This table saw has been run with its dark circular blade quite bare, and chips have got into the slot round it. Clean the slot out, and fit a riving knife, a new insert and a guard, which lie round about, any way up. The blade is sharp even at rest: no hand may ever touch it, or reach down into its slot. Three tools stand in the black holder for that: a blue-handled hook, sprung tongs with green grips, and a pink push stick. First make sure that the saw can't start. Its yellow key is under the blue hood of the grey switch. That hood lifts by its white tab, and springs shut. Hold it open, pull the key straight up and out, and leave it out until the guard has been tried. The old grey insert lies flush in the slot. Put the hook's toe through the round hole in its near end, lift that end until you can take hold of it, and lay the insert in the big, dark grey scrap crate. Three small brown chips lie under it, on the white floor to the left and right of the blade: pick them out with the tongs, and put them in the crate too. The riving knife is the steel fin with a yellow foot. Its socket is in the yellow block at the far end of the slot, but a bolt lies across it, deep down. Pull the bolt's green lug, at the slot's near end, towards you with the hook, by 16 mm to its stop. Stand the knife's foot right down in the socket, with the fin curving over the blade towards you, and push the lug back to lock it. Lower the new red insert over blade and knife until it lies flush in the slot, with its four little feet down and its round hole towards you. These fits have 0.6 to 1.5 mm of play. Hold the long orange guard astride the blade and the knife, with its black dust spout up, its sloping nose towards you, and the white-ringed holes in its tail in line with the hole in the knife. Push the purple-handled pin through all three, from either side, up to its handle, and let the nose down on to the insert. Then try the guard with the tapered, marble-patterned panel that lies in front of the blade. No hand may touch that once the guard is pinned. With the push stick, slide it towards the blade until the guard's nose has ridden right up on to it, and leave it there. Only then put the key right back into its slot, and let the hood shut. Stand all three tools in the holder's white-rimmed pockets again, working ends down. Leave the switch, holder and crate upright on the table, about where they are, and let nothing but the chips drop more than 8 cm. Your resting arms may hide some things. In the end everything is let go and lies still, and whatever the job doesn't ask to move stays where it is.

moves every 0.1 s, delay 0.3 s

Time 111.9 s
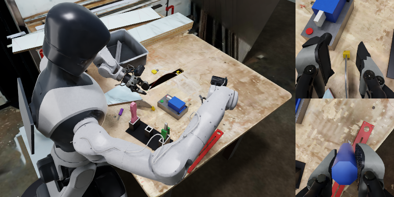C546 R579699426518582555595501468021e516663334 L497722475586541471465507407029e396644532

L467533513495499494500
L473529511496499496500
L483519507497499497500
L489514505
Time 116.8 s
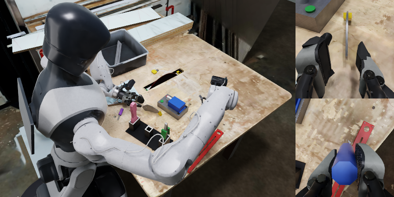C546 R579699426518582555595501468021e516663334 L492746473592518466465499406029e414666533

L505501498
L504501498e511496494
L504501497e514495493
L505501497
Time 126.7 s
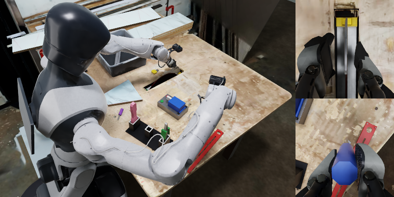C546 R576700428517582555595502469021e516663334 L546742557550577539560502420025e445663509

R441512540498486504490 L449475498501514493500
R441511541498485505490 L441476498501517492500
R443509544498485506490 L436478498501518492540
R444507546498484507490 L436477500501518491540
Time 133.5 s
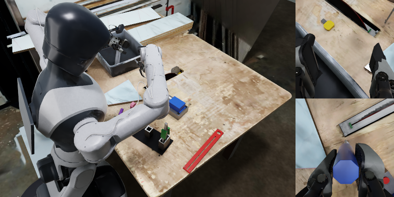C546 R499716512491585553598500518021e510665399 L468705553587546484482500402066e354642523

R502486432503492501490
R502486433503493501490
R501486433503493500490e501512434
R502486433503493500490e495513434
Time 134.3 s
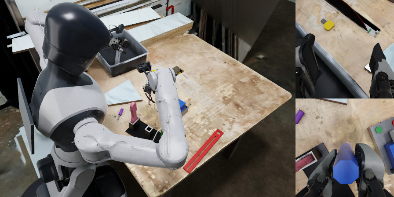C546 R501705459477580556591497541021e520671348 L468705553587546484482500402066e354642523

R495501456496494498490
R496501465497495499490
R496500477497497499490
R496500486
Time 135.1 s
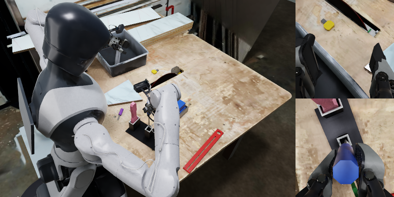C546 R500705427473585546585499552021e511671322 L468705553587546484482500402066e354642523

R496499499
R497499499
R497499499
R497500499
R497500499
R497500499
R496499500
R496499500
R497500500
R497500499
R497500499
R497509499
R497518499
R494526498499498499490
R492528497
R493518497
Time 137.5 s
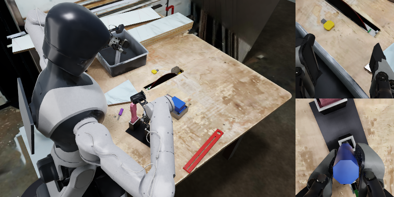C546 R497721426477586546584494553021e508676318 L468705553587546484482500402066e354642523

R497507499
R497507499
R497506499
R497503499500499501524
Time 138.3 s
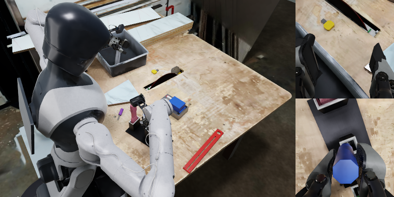C546 R497725426478586546584494553032e507677318 L468705553587546484482500402066e354642523

R497500500
R497500499
R497500499
R497500500
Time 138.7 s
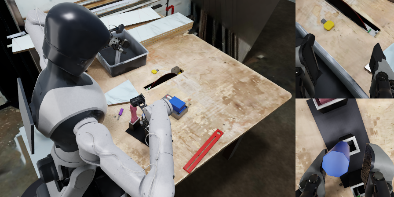C546 R497726426478586546584493553044e507677318 L468705553587546484482500402066e354642523

R497500500
R497500500
R497500500
R497500500
R498500500
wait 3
R500495498
R501489496
R505474492
R508463489
R514451484504506501500
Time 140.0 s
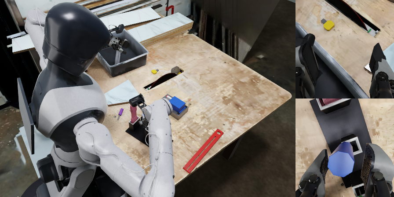C546 R496725425477586545584494554044e507676317 L468705553587546484482500402066e354642523

R516444478507510504500
R521447474508514504500
R523453473508516505500
R526470471506517503500
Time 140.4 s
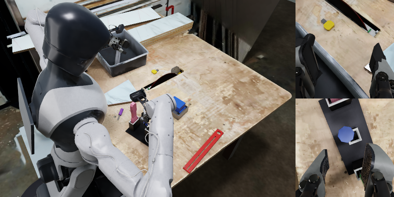C546 R497709419475584548586496551044e503673313 L468705553587546484482500402066e354642523

R530484470504519500500
R534505468501521498522
R539520467499522496522
R540533466496523497513
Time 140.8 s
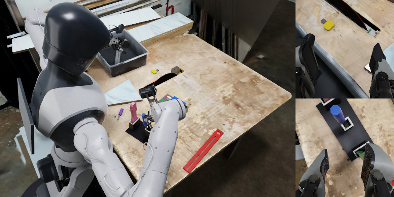C546 R506693409482578560595498532044e491673302 L468705553587546484482500402066e354642523

R541538467494525498500
R538542472492525502500e487492494
R534543478491523504500e501491500
R531546483489522507500
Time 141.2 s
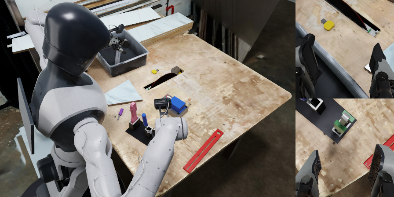C546 R523702396506580560600492500065e479675295 L468705553587546484482500402066e354642523

R528545489489521509500
R527545492488520510500
R526544494489519511500
R523540496490517510500
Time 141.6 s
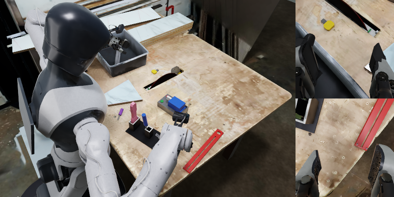C546 R538719387520588543594496466066e480673296 L468705553587546484482500402066e354642523

R521536496491515508500
R517528498493512507500
R514523498494510506500
R510515499496507503500
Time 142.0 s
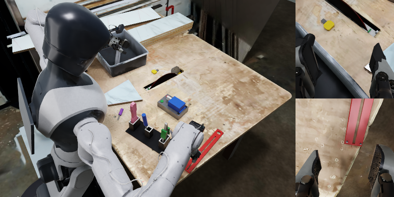C546 R549736383516596524581501442066e493676304 L468705553587546484482500402066e354642523

R506510499497504502500
R503505499
R502502499
hold
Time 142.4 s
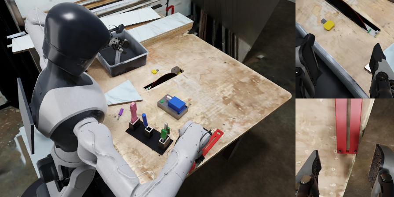C546 R554744383512598515573501432065e500678310 L468705553587546484482500402066e354642523

hold
R502511500
R503520501
R501522501
R501518501
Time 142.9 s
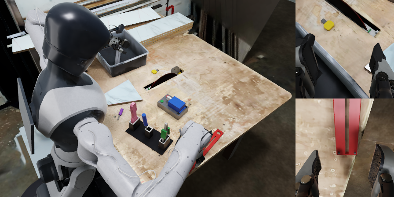C546 R554745383512598514573501431066e501679311 L468705553587546484482500402066e354642523

R501514501
R501511501
R502509501
R502508500
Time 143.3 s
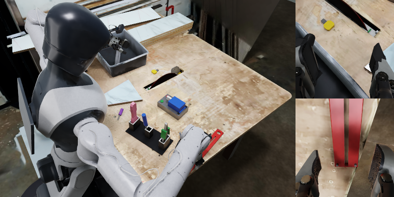C546 R555753383512598514573501431066e502680312 L468705553587546484482500402066e354642523

R502507500
R501507500
R501507501
R501506500
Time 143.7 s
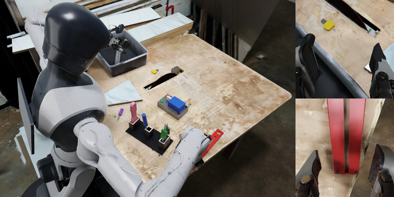C546 R555756384511598514573501431066e502681312 L468705553587546484482500402066e354642523

R501503500500500500460
R501501500500500500460
R501501500500500500460
R501501500500500500463
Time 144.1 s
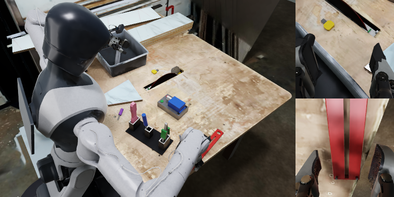C546 R555758384511598514573501431059e503681313 L468705553587546484482500402066e354642523

R501500500500500500463
R500500500500500500463
R500501499
R500501499
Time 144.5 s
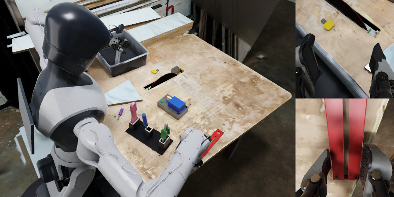C546 R556758384511598514573501431039e503681313 L468705553587546484482500402066e354642523

R500500500
hold
R502499497500497500490
R504498495500494500490
R507497490500491500490
R509497487500489499490
R512498485500488499490
R512498486500486499490
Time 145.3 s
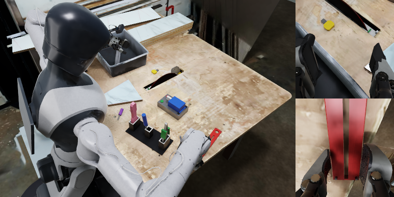C546 R556758383509598515578502437039e503681313 L468705553587546484482500402066e354642523

R514499486500486499490
R514499487500485499490
R514499488500485499490
R513498492501487500490
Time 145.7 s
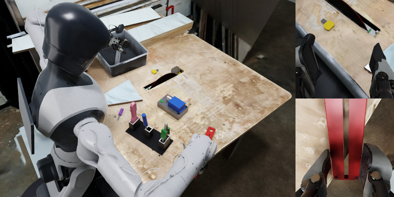C546 R559758378506598516589502455039e502681312 L468705553587546484482500402066e354642523

R510498495501493500490
R509499497500494499490
R508499497500492499490
R507499497501493500490
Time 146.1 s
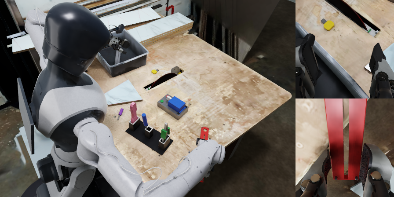C546 R564758373503598517597502474039e503681313 L468705553587546484482500402066e354642523

R506499498501495500490
R506499499500495499490
R507500499500494499490
R507500498501494500490
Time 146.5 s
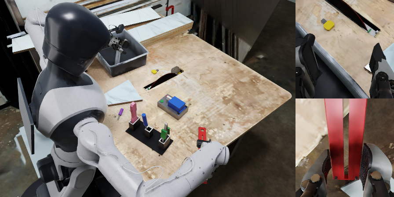C546 R566758372501598517599502484039e503681314 L468705553587546484482500402066e354642523

R505500499501497500490
R503499500
hold
hold
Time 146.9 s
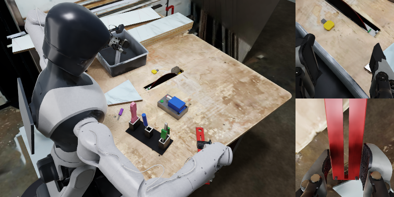C546 R568758371499598518600502492039e504681315 L468705553587546484482500402066e354642523

R501499500500500499517
R501499500500500499517
R501499500500500500514
hold
hold
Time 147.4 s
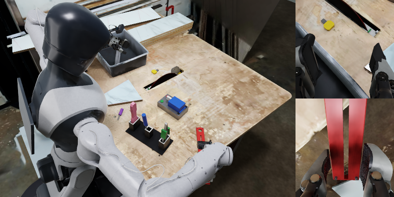C546 R568758371500598518600502493046e505681315 L468705553587546484482500402066e354642523

hold
hold
R500502500
R500505500
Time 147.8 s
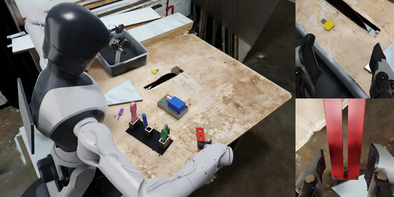C546 R568758371500598518600501492054e505681315 L468705553587546484482500402066e354642523

R499505499
R499506498
R499507498
R499506498
R499504498500500500460
R500502499500500499460
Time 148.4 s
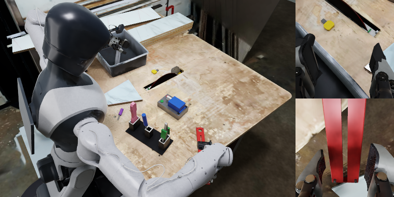C546 R568760371500598518600501493054e505682315 L468705553587546484482500402066e354642523

R499501498500500500460
R499501498499500500460
R499501498499500500460
R499501498
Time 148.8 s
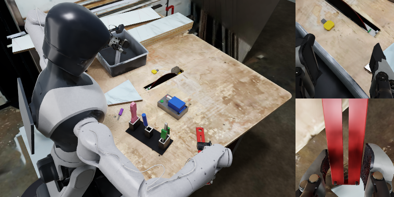C546 R568761371500598519600501493043e504682315 L468705553587546484482500402066e354642523

R500501499
R500501499
R500501499
R500501499
R500501499
R500501499
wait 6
R499495499
R499489499
R499475503502500500490
R500464509504499499490
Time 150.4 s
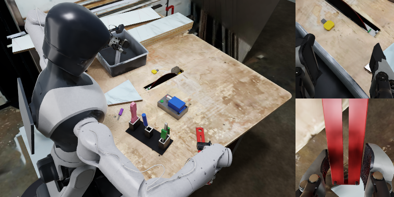C546 R568760371500598518600501493043e504682315 L468705553587546484482500402066e354642523

R500463523509496495490 L503499496498500501500
R498469535513493493490 L505498492495500503500
R494472547518490491490 L510495483489501506500
R492471554521488489490 L514494476486500509500
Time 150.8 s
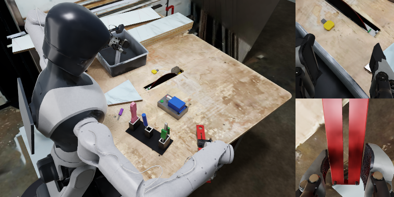C546 R567752372501598519600501494043e503680313 L468705553587546484482500402066e354641523

R489471555521487490490 L519492471482500512500
R488472555521487490490 L522492465479500514500
R488472554521487490490 L523492464479500514500
R487473553521486490490 L523493465479501514500e533489506
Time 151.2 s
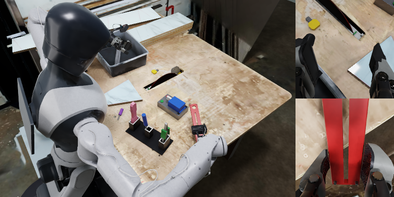C546 R566741392509589544599487506043e501679311 L473703545582552475484480403066e359639524

R488474552521486490490 L522494465478500515500e534494506
R486474552521486491490 L523493465478500514500
R486474551520486491490 L523493465478500514500
R486474551520486491490 L523494465478500515500
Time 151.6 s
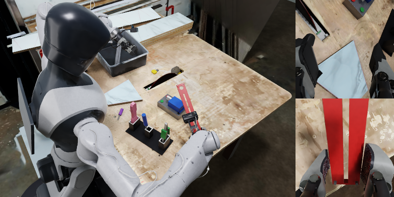C546 R562730414510570570593468518043e501680311 L482698530571556458492447416066e372633526

R486475552521486491490 L522493465478500515500
R485475552521486491490 L523492465479500514500
R484476553521486490490e515524529 L523493465478500514500
R483476554521486489490e515527535 L523493464478500515500
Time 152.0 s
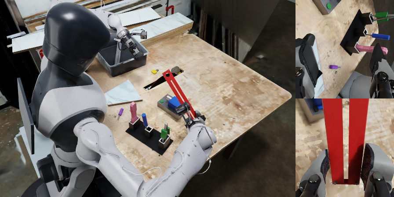C546 R556719437501543590581446524043e505685317 L492694513558552437509419442066e389631527

R482478554521487490490 L522493465478500515500
R481478554520487490490 L522492465478500514500e528517503
R483480549518489491490 L521493467479500513500e525518503
R485482544516490492490 L520492468480500512500
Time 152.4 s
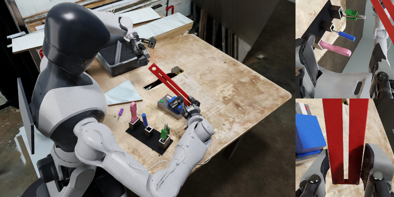C546 R551711455490519598567429521043e511692328 L500690501550542424526409467066e401633527

R488484535512492493490 L516494474484500510500
R490485528510494495490 L513496480488500507500
R493487518508496497490 L509498487491500505500
R496491512505497498490 L506498490494500504500
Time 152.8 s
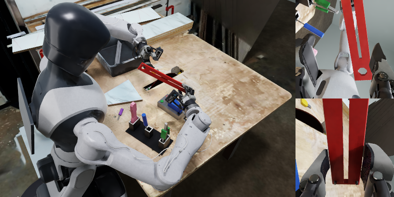C546 R545705473476499597554417512043e515698344 L509686487544526414543410495066e411638527

R498493506503498499490 L503499496497500502500
R499493502 Le499505503
R499494500 Le498505503
R500494500
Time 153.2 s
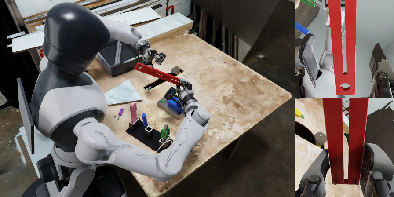C546 R542703480471492595550414508043e516700352 L512685482543519412550413505066e415641526

R500494500
R499494500
R499494500
R499494500
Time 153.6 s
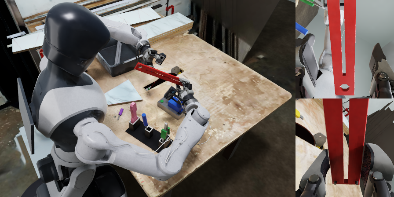C546 R542703480471492595550414508043e516700353 L512685482542518411550413506066e415642527

R499494500
R499494500
R499494500
R499495500
R500496500
R500497499
R500497500
R500498500
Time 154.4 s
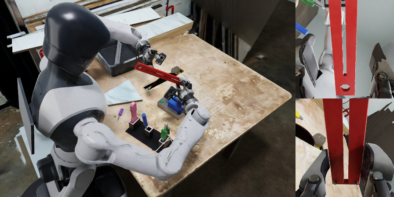C546 R542702480471491595549413507043e516700353 L512685482542519411550413506066e415642527

R500498499
R500498499
R501498500
R501498500
R501498499
R501498499
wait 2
L505503490
L508505483500499500500
L507504479
L505503483
L504502487499500501500
L503502490
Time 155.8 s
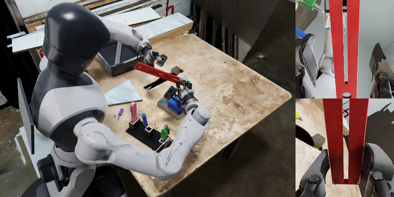C546 R542702480471491595550413507043e516700353 L515686479544519412550413506066e416642526

L502502491
L502501491
L502501492
L502501492
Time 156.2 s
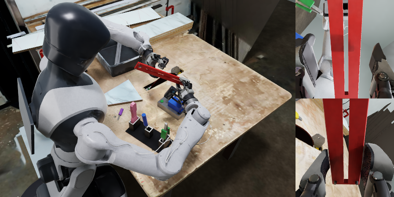C546 R542701480471491595550413507043e516700353 L516687475544519412550414507066e418642525

L502501493
L502501493
L501500494
L500500496500500500460
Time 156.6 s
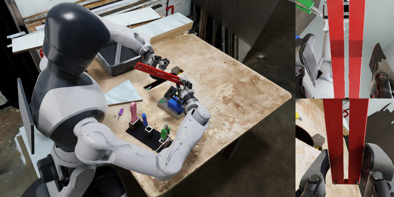C546 R542701480471491595550413507043e516700353 L518688472544519412550414507066e419642525

L499499497500500499460
L499499498500500499460
L499500498500501500460
L499500499500501500460
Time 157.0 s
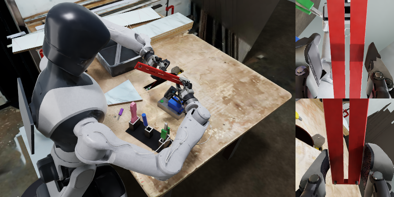C546 R542702480471491595550413507043e516700353 L518688471544519412550414507049e420642524

L499500499500501500460
L499501498
L499501498
L499501498
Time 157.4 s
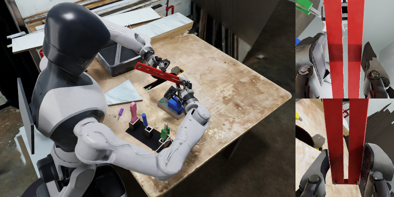C546 R542701480470491595550413507043e516700353 L518687471544518412550414507044e420642524

L499501498
L499501498
L499501499
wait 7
R500500500500500500521
R500500500500500500521
R500500500500500500517
L502498501
L502497501
L501498501
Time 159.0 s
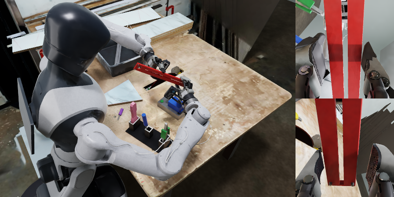C546 R542701480471490595550414507060e516700353 L517688470543519412550414506044e420642524

L501498501
R501502494 L501498501
R503503488 L501498501
R506503478499501501500 L501498501
R507503472498501502500 L501498501
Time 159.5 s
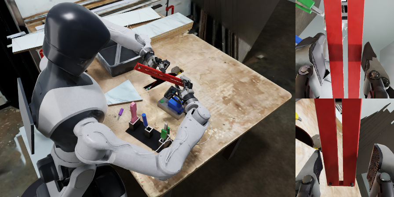C546 R542701480471490595550414507062e516700352 L518688470543519412550414506044e420642524

R504503476494505509500 L501502505503500500490
R500502483490509515500 L502505509505500501490
R493501489488510517500 L503511518511500501490
R492500492487511518500 L503517525516500501490
